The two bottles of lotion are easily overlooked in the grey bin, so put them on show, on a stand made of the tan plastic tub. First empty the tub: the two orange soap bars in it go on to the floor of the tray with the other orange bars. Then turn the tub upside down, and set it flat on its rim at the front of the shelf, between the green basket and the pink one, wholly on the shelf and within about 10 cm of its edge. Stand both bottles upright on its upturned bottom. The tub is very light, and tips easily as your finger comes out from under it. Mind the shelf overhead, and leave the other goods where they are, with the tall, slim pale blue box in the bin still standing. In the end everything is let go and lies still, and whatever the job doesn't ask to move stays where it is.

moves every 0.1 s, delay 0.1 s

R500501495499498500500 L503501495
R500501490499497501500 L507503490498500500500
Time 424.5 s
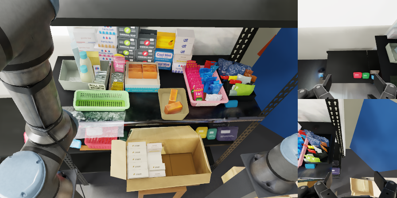C551 R674601380497586550599498511088 L324575373494587548600503508088

R500502485498495501500 L510504486497499499500
R500502481498494501500 L513504483497499499500
R500501480498494501500 L514505481497499499500
R500501479497494501500 L515505480497499499500
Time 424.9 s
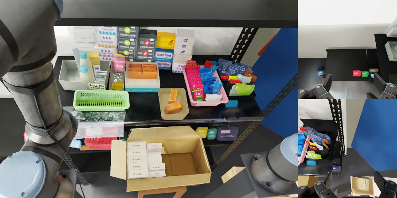C551 R674602377494587548599499515088 L326576370494588547600502509088

R500501479497494502500 L515505480496499499500
R500501479497493502500 L515505480496499500500
R498501479497493502495 L514505480496499500500
R496502479497493502495 L514505479496499500500
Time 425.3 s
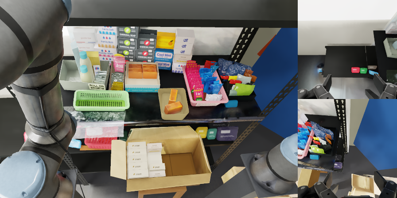C551 R674603372490588546598500521088 L330577365494590544600502509088

R494502479498494502495 L514505479496499500500
R493502480498494502490 L514505479496499500500
R493501480498494502500 L514505479496499500500
R493501480498494501500 L514505479496499500500
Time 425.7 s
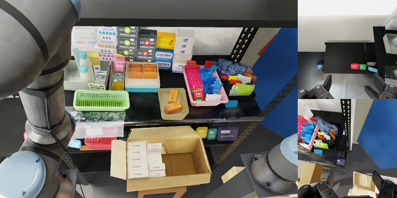C551 R672604367486589543597503526082 L333578360494591541599502510088

R493500480498493501500 L514505479496499500500
R492500480498493501504 L514505479496499500500
R491500480498494502500 L514505479496499500500
R490500481497494502500 L514505479496499500500
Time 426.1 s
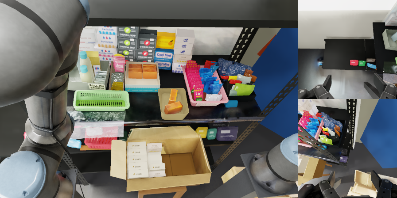C551 R670604362483590541595504531077 L336580355493592538599503511088

R489501482497494502500 L514505479496499500500
R488501482497494502500 L514506479496499500500
R487501482498494502500 L514506479496499500500
R487500482498494502500 L514506479496499500500
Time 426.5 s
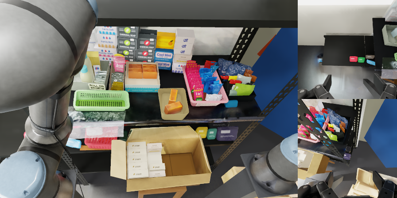C551 R667604357479590537593507536083 L340581350493594534599503512088

R487500482498494502500 L514505479496498500500
R487500482498494502500 L514505479496498500500
R487500483498494502495 L515505480495498500495
R486500484498494502495 L515506480495499500495
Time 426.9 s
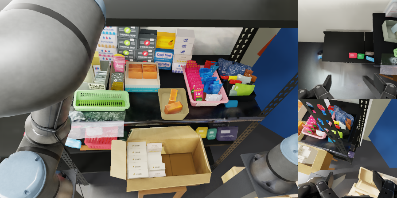C551 R664605353476591535591509540083 L342582345493595531599504513088

R485500485498494502495 L515506480495499500495
R484500485498494502490 L515506480495499500490
R484500485498494502500 L515506480495499500500
R484500485498494502500 L515506480495499500500
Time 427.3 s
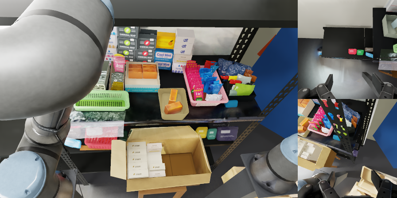C551 R661605349473591532589511544078 L346584341492596527599504514083

R484500485498494502500 L515506480495499500500
R484500485498494502504 L515505480495499500504
R483500486497493502500 L515506480495498500500
R483500487497493502500 L516506480495498500500
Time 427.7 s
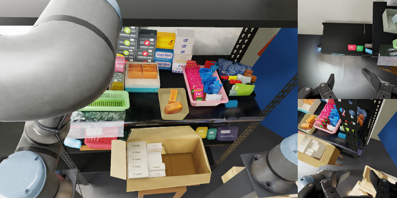C551 R657605346470591528586514548073 L349585336492597523599505515078

R482500487497493502500 L516506481495498500500
R482501487498494502500 L517506481495499500500
R482501487498494502500 L517506481495499500500
R482501487498494502500 L517506481495499500500
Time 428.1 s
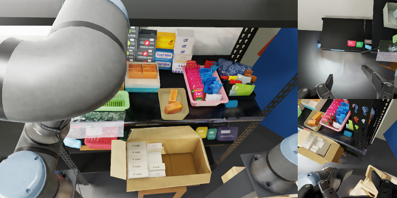C551 R653605343467591525583516553079 L353586331491598519599506516083

R482501487497494502500 L517506481495499500500
R482501487497494502500 L516506482495498500500
R481501488497493502495 L517507482495498500500
R481502489497493502495 L517507483495498500500
